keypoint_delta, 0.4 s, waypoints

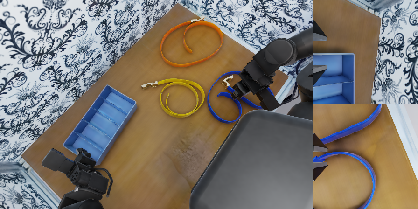R 356 782 277, 3 100 -3, -88 1 -47, 17. L -303 723 10, -55 77 33, 52 0 85, 41. Camera 840, 0 96 29, 100 0 0

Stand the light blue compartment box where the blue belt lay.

R410468507507500476481499511 L499500500498500497502500504
